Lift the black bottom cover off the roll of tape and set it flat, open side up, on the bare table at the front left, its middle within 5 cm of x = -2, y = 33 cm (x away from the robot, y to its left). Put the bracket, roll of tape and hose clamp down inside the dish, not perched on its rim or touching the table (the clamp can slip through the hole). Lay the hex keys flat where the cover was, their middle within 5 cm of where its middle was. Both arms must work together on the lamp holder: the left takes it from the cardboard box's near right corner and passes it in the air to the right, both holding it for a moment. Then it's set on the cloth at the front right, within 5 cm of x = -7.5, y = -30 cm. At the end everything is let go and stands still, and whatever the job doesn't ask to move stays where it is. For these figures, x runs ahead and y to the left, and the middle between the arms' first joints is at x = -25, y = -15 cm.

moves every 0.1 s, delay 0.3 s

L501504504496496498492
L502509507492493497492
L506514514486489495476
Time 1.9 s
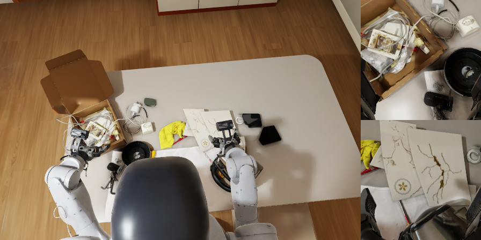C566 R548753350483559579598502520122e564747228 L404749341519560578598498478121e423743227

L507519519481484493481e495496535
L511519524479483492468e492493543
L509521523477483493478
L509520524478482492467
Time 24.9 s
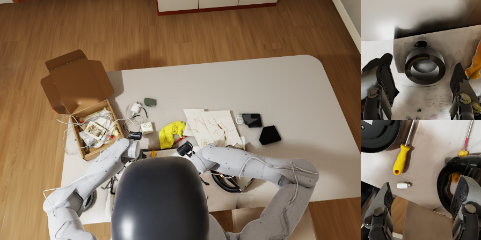C566 R522768311493600507578501563080e600697286 L443800332501600508599500488070e394718265

L501501499500500500460
L500501499500500500460
L500501499500501500460
hold
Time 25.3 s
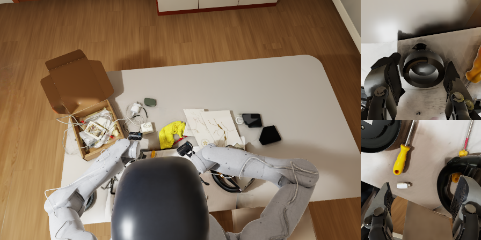C566 R522768311493600507578501563080e600697286 L443801332501600508599500488052e394719266

hold
hold
hold
L500491499
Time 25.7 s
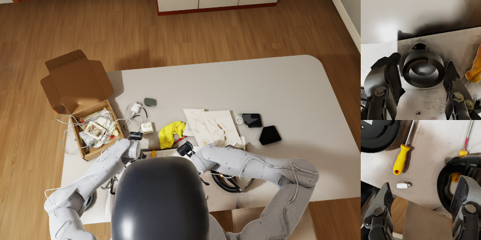C566 R522768311493600507578501563080e600697286 L444801332501600508599500488052e393718265

L500481499
L495464499
L491452498
L473463486501502500490
L458479473501504499490e456470473
L447493463500504500490e454468463
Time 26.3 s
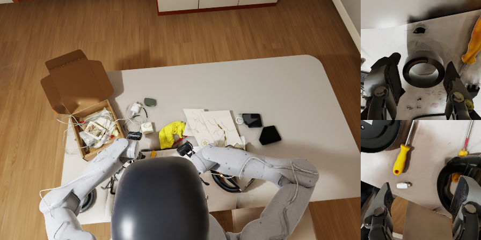C566 R522768311493600507578501563080e600697286 L443792329500600506599500487052e389715264

L446498463500505501490
L448500462500504501490
L449499463500504501490
L449499462500504501490
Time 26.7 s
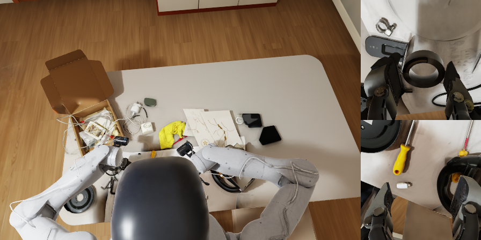C566 R522768311493600507578501563080e600697286 L424785315502600507598499480052e373702251

L448499463500504501490
L447500462500504501490
L447500462500504501490
L447500460499504501490
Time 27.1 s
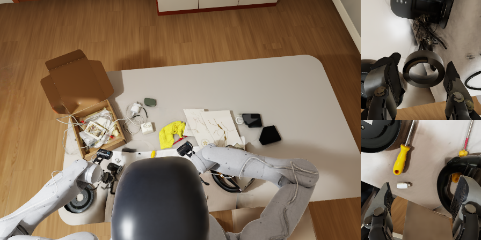C566 R522768311493600507578501563080e600697286 L407785302503600508597499474052e364689237

L447500460499504501490
L449503463499504502490
L451506464499503502490
L469518477
